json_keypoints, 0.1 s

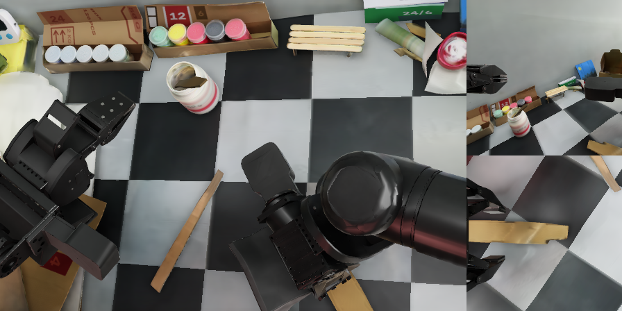R 222 -94 34, 0 0 -100, 47 -89 0, 67. L 391 114 242, 75 -52 -41, -25 36 -90, 0. Camera 131 -213 852, 28 28 -92, -1 -96 -29
{"right": {"points": [221.7, -94.8, 154.3, 202.0, -55.7, 34.4, 242.5, -132.7, 34.2]}, "left": {"points": [301.5, 177.0, 291.1, 388.6, 117.9, 232.7, 393.6, 110.8, 250.7]}}

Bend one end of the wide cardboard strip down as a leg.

{"right": {"points": [220.1, -93.3, 146.6, 200.6, -54.9, 26.5, 239.7, -132.4, 26.7]}}
